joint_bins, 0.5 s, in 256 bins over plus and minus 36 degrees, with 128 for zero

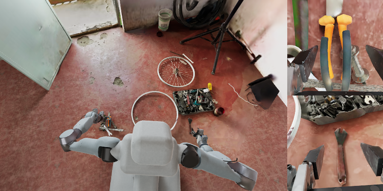R joints -119 20 18 97 66 24 10, 263 -472 153, 74 1 -67, 0 -100 -1, 58. L joints 49 -24 28 -70 -98 37 5, 318 434 51, 15 -30 -94, 24 -91 33, 72. Camera -21 31 1557, 40 2 -92, 6 -100 0

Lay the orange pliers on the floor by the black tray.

128 128 128 128 128 128 128 145 119 126 143 134 125 123 132 178
